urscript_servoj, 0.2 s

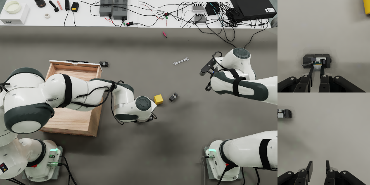R joints 13 -16 -4 -159 -2 142 -33, 371 -460 152, 0 0 -100, 72 -70 0, 31. L joints -50 33 -22 -116 20 145 -89, 182 -45 44, 0 0 -100, 5 -100 0, 16. Camera -54 -17 1074, 39 -1 -92, 0 -100 1
servoj([0.2274, -0.2873, -0.0672, -2.7726, -0.0409, 2.4868, -0.5838]) # right
rq_move(167) # right
servoj([-0.8694, 0.5708, -0.3851, -2.0175, 0.3538, 2.5237, -1.5500]) # left
rq_move(208) # left

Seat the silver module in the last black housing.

rq_move(166) # right
servoj([-0.8711, 0.5823, -0.3801, -2.0092, 0.3578, 2.5270, -1.5495]) # left
rq_move(255) # left
